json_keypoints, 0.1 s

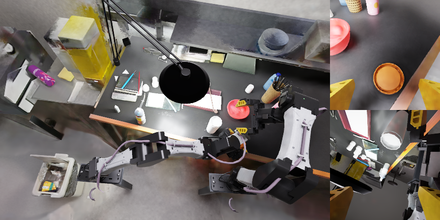R 234 -286 243, 25 63 -74, -93 -6 -37, 85. L 190 -336 68, 43 -75 -50, -86 -51 3, 84. Camera -99 -1 908, 46 3 -89, 7 -100 0
{"right": {"points": [203.5, -361.5, 331.1, 282.4, -283.1, 262.0, 185.6, -289.5, 223.3]}, "left": {"points": [138.3, -246.0, 127.9, 145.7, -362.9, 69.7, 234.9, -309.3, 66.5]}}

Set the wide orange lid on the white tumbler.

{"right": {"points": [204.4, -359.9, 331.6, 284.3, -278.2, 267.7, 188.0, -282.6, 227.3]}, "left": {"points": [135.1, -242.9, 99.1, 141.1, -356.4, 34.0, 231.6, -303.0, 34.0]}}
